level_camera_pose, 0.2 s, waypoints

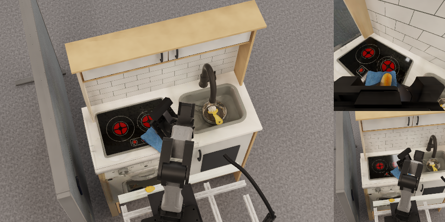R -16 1696 801, -57 64 51, 64 -4 77, 52. Camera 1727, 0 89 46, 100 0 0
R496924450443564551564496577052

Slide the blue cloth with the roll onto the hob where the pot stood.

R478931444453568556577501563052
